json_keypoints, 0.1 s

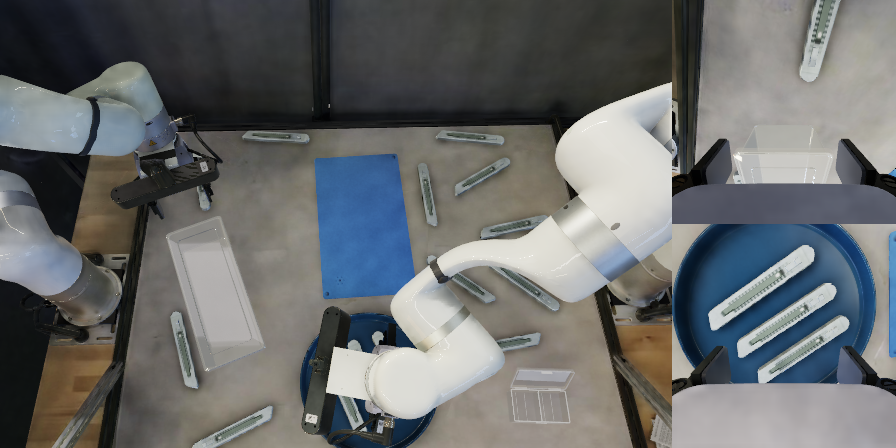R -196 -10 103, 15 3 -99, 97 -19 14, 89. L 148 347 93, -29 -10 -95, 35 -94 -1, 89. Camera -323 60 978, 43 -1 -90, -3 -100 -1
{"right": {"points": [-213.9, -13.3, 221.4, -249.3, 0.7, 95.2, -143.6, -20.2, 110.2]}, "left": {"points": [182.9, 358.9, 207.3, 167.3, 295.8, 92.6, 129.4, 397.8, 93.3]}}

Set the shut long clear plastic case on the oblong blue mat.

{"right": {"points": [-213.1, -4.0, 219.8, -248.7, 15.3, 94.5, -144.1, -11.5, 107.9]}, "left": {"points": [182.8, 358.8, 207.2, 167.2, 295.9, 92.6, 129.3, 397.8, 93.3]}}
